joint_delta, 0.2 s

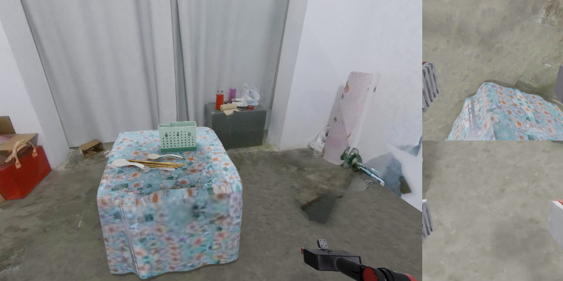R joints 112 -79 -85 -76 17 54 -9, 601 -389 -164, 72 2 -69, 0 -100 -3, 70. L joints -162 -67 57 -89 40 139 -60, 364 725 200, 17 14 -98, 75 63 22, 70. Torso joints 132. Base. Head 0 26. Camera 95 2 554, 90 1 -45, 2 -100 1

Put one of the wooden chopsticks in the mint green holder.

B510499489
